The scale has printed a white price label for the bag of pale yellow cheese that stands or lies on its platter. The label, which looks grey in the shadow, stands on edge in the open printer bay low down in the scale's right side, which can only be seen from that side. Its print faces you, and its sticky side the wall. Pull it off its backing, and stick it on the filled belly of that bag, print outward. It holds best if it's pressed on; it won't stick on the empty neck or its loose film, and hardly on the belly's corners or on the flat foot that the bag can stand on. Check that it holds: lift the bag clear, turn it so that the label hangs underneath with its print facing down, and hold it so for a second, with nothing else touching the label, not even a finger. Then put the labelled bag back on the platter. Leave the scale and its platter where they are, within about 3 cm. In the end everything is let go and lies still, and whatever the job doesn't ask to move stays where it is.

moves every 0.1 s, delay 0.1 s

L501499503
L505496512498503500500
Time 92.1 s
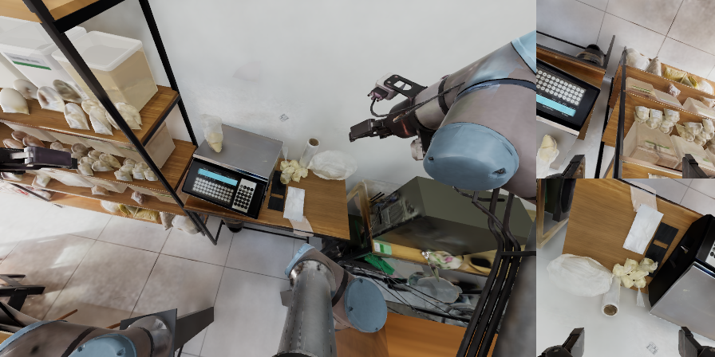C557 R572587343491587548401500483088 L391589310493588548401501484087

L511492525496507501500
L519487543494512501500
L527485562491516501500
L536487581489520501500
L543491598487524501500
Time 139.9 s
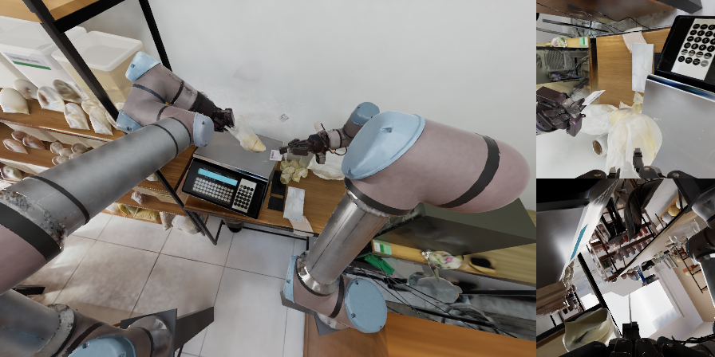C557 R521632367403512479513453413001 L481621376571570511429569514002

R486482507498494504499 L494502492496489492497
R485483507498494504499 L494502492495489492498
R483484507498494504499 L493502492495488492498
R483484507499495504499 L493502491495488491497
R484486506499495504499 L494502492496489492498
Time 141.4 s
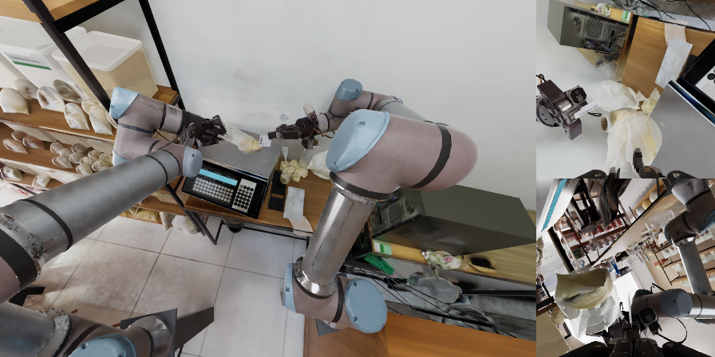C557 R509619372406501465530453417001 L476623370578557526445582485002

R490501502 L497500497498495497498
R490501502 L497500497498496497497
R490501502 L498500497499496497497
R491501502 L498501497499497498497
R492501502 L498501497499497498497
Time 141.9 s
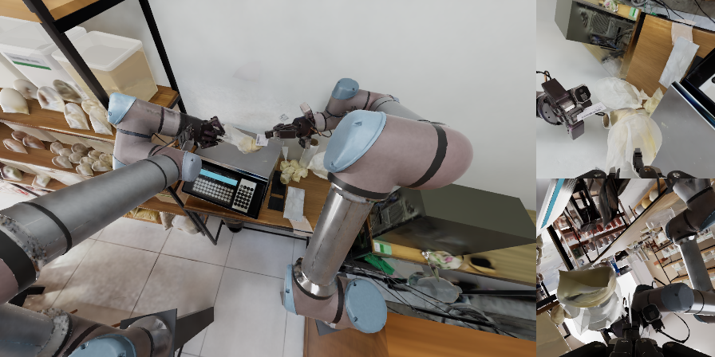C557 R507618372406501465530453417001 L476623369579555528449584481002

R493501502 L498500498499497498497
R493501501 L498500498499497498497
R494502501 L498500499499497498497
R494502501 L498500499
R494502501 L498500499
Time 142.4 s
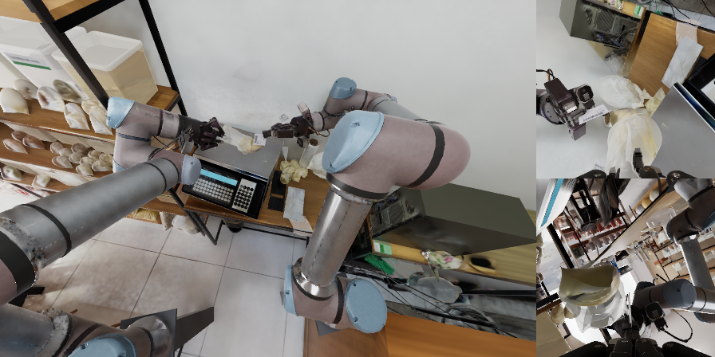C557 R505618373406501465530453417001 L475624369579553530451585478002

R495501501 L498500499499498499497
R495501501 L498500498
R495501501 L499500498499498499497
R495501502 L499501498
R495501502 L499501499500498499497
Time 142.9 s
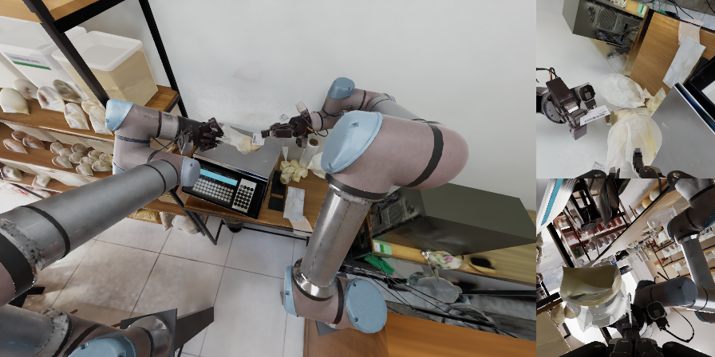C557 R504618373406501465530453417001 L475624368579553531453585477002

R495502502
R495502501 L499500499500498498497
R495502501
R496501501
R497501501
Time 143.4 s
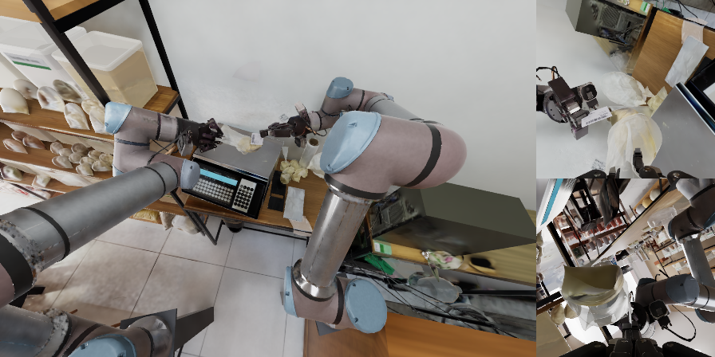C557 R502618373406501465530453417001 L474624368579551533455586475002

R498501501
hold
hold
hold
hold
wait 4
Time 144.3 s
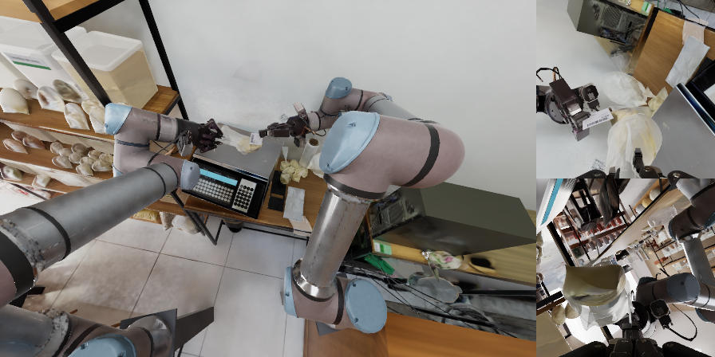C557 R502619374406501465530452417001 L474624368579551533455586475003

hold
R500504500503500500499
R499507501505501501499
R499510502507501501499
R498512502508501501499
R498511502508502501499
R498511502508502501499
R498509501506501501499
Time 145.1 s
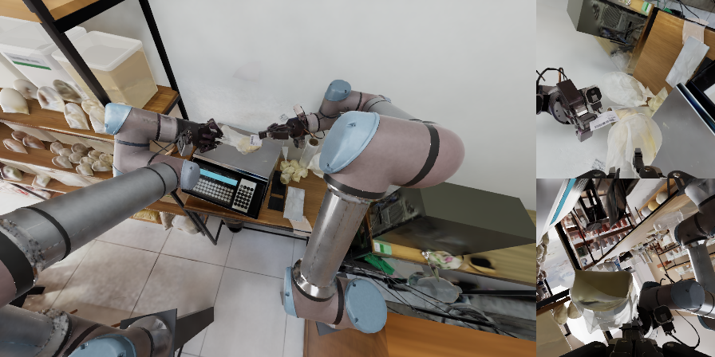C557 R501622374406502466530458414001 L474624368579551533455586475003

R498508501509502502499
R498507501511503502499
R498506501513504503499
R498505501514504503499
R499504501511503502499
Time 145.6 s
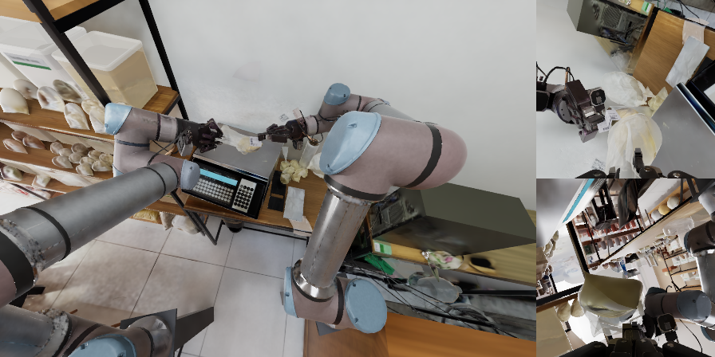C557 R501624375405504469528467410001 L474624368579551533455586475003

R500504501510503502499
R500503501510503502499
R499503501510503502499
R499503502510503502499
R499503502510503502499
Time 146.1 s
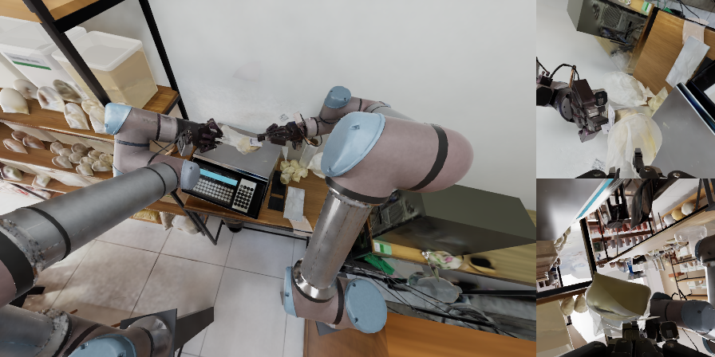C557 R500626375404505472526477406001 L474624368579551533455586475003

R499503501510503502499
R499503501510503502499
R499503501510503502499
R499503501510503502499
R500503501510503502499
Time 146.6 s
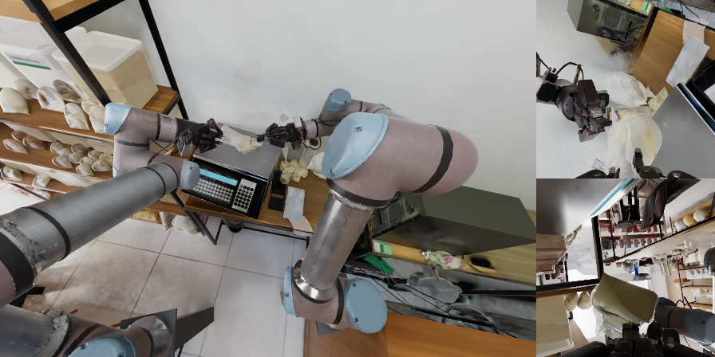C557 R500627375403506476523487404001 L474624368579551533455586475003

R500503501510503502499
R500504501510503502499
R500503501508503502499
R500502501506502501499
R500501501504502501499
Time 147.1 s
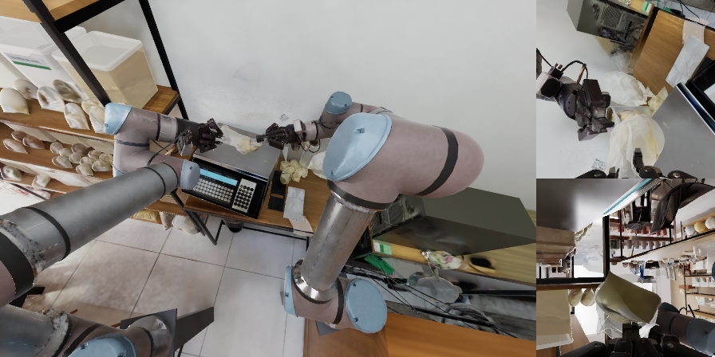C557 R499628376402506479521497402001 L474624368579551533455586475003

hold
hold
hold
hold
hold
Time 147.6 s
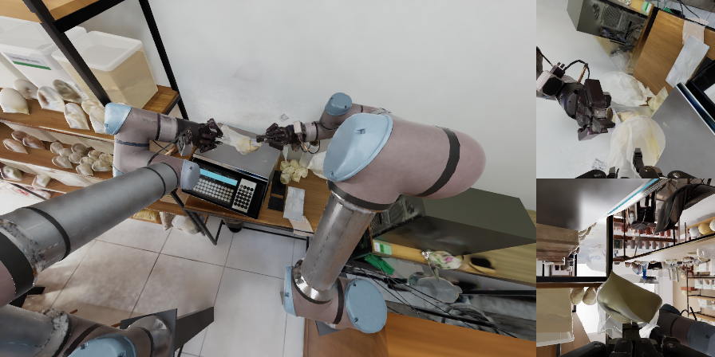C557 R499628376402506480520499402001 L474624368579551533455586475003

R502494500502500496514
R503487501503500491509
R503483500504500486509
R502480499505501482509
R500486498505501481500
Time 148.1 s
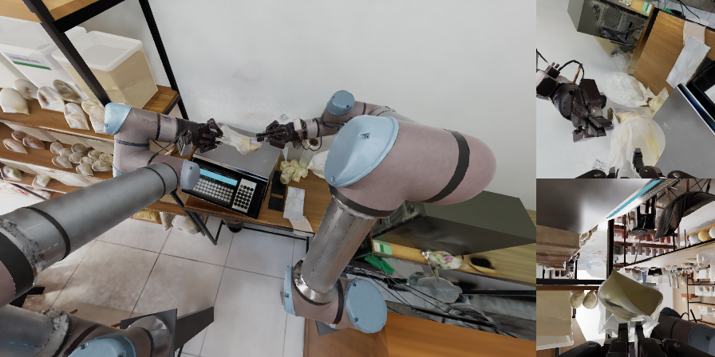C557 R500626376403512481520500402010 L474624368580551533455586475003

R497492496505501482500
R495498496504500484500
R495502495503500487500
R495503496503500489500
R496504497502500492500
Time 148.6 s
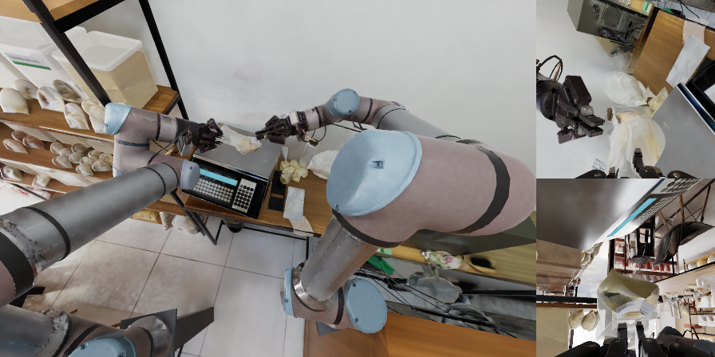C557 R499624375406530482519500402010 L474624368579551533455586475003

R497504497502500493500
R497504498501500495500
R498504498501500496500
R498504498501500496500
R498504498501500497500
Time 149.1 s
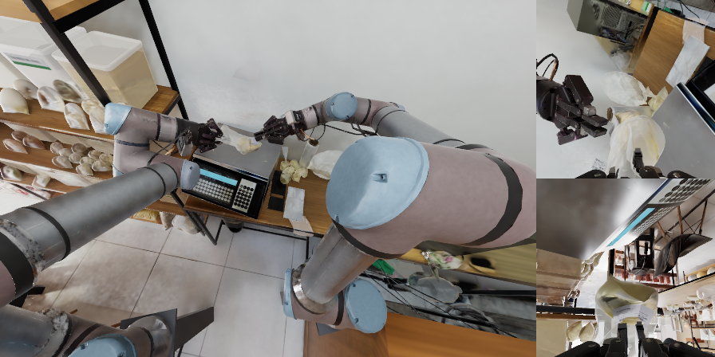C557 R498625375408536482519500402010 L474624368579551533455586475003

R498504498501500497500
R498504498
R498504498501500497500
R498504498
R498504498
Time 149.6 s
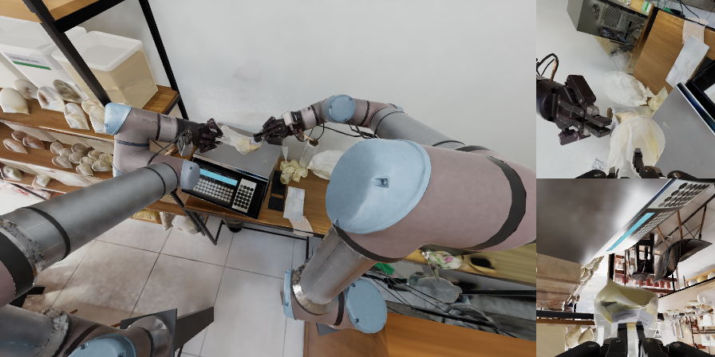C557 R497626375410539483519501402010 L474624368579551533455586475003

R498503498501500497500
R499503499
R499503499501500497500
R499503499
R499502499
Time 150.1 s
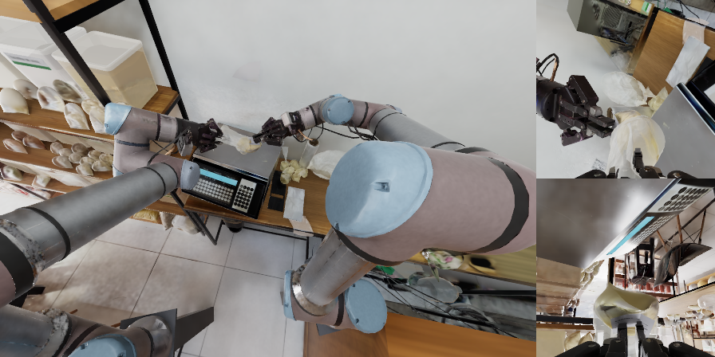C557 R497628374411541483519501402010 L474624368579551533455586475003

hold
hold
hold
hold
R500501499
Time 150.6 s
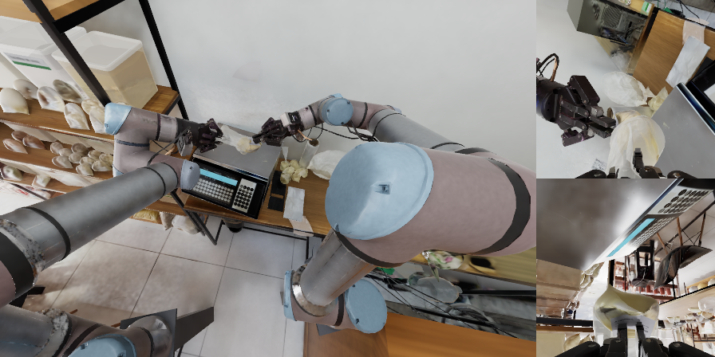C557 R497628374411542483519501402010 L474624368579551533455586475003

R500502499
R499502499
R499502500
hold
hold
hold
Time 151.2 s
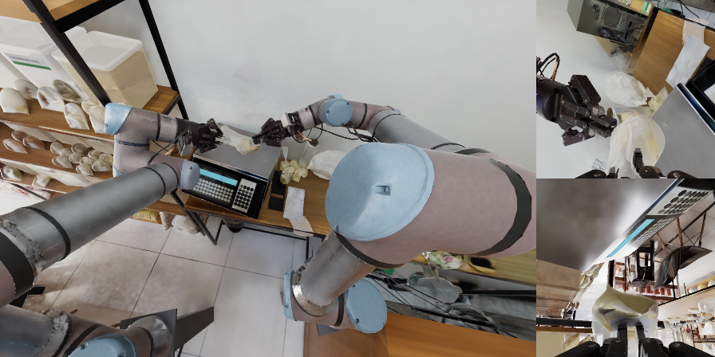C557 R496628374411543483519501402010 L474624368579551533455586475003

hold
hold
hold
hold
hold
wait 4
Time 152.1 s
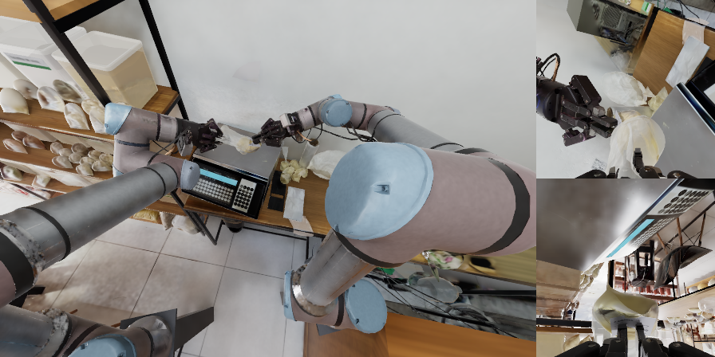C557 R496629374411542483519501402010 L474624368579551533455586475003

hold
hold
hold
R500501500
R500502500
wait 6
R503496500
R506491500
R508485501
R508485501
R512485501
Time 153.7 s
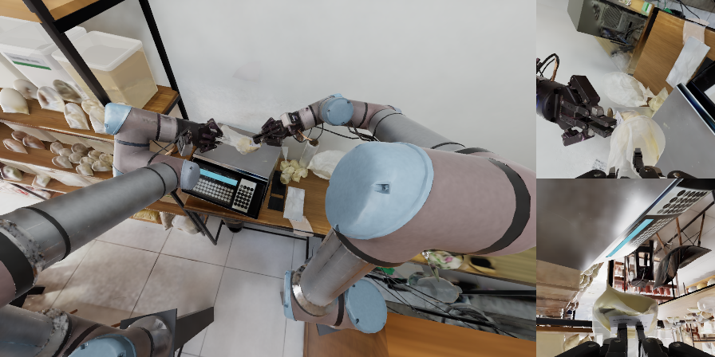C557 R497628374411542483519501402010 L474624368580551533455586475003

R515487500500501501500
R518487500
R519488499
R521489499500501502500 L500500501500503503497
R522490499 L501499502501505506497
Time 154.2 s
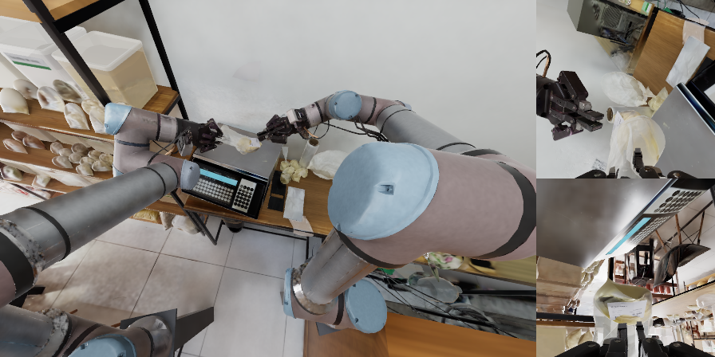C557 R501624374411542483519501402010 L474624368579551533455586475003

R523490499500502502500 L502498503502508508497
R524491499500502502500 L502497504503509509497
R520492499 L502497503503509508497
R521493498499502502500 L502497503503509508497
R521494498 L502497503503509508497
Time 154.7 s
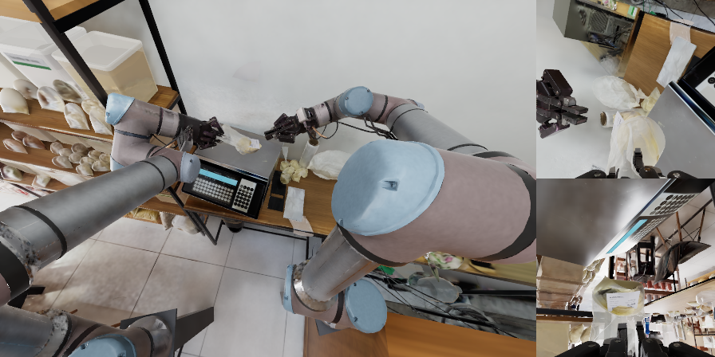C557 R508621374410540484517501402010 L474624369578556528447583480003

R523495498499502503500 L502497503503509509497
R524495498500502503500 L502497504503509509497
R525495497500502503500 L502497504503509509497
R521496498 L502497503503508507497
R521496498 L502497503503508507497
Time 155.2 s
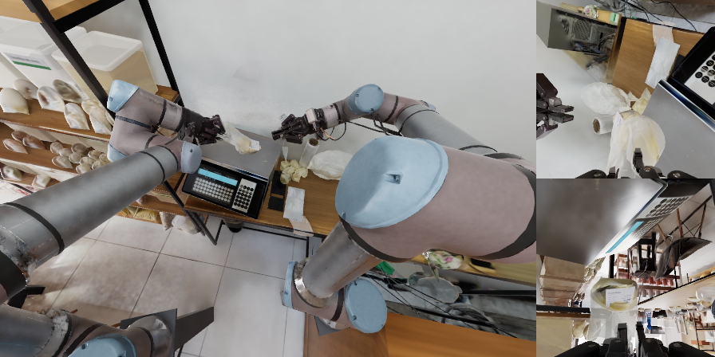C557 R515620373408537486516500401010 L475623370575562523439578488003

R521496498500502502500 L502497502503508507497
R522496498 L502497503503508508497
R524496497499502503500 L502496503503508508497
R524496497499502503500 L502496503503508509497
R522496498499502502500 L502497503502507508497
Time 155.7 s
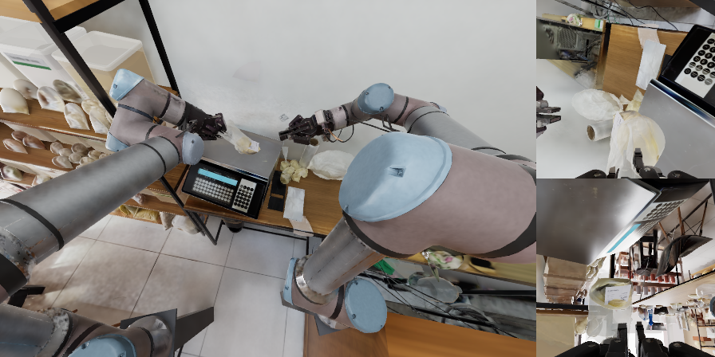C557 R521619372407535487514500401010 L475623371571567519432573496003

R522496498500502502500 L502497503502508508497
R522497498500502502500 L502497503502508508497
R523497498500502502500 L502497503503509508497
R524497498499502503500 L502498503503509508497
R525497498499502503500 L502498503503509508497
